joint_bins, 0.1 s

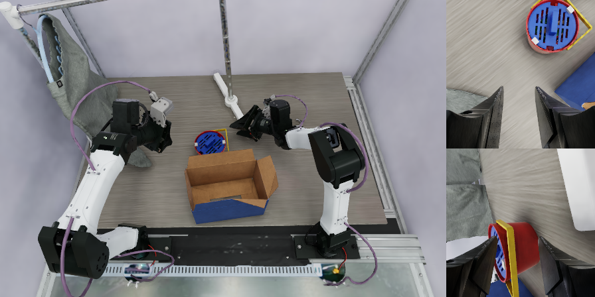R joints 20 116 62 25 -32 60, 427 -27 75, 52 75 -41, -3 -47 -88, 51. L joints -8 66 62 -39 21 19, 302 211 210, 62 -45 -65, -58 -81 0, 36. Camera -175 17 950, 51 1 -86, -1 -100 -2

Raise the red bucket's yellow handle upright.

128 130 126 134 127 131 150 128 128 128 128 128 128 104
